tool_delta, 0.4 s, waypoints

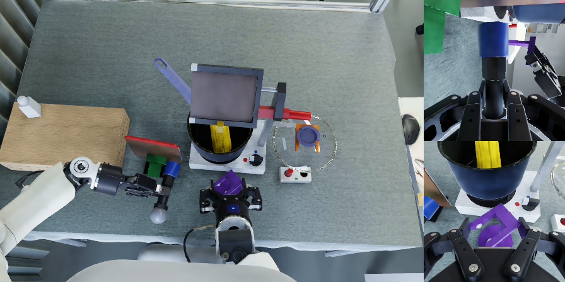R 40 868 218, -4 66 75, 100 0 5, 74. L -123 903 202, 92 35 -15, 35 -94 0, 26. Camera 988, 0 93 36, 100 0 0

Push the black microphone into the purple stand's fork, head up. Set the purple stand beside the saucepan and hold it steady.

R499499501500500500512 L500510506485508469474
